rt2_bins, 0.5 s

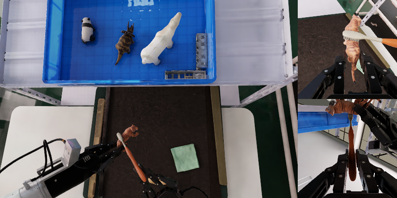R 371 88 330, 70 71 9, -69 71 -13, 13. L 434 166 257, 53 -70 -48, -52 -72 47, 23. Camera 446 8 895, 23 11 -97, 7 -99 -10

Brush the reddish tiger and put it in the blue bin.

0 137 132 145 128 128 128 255 128 128 128 128 128 128 255
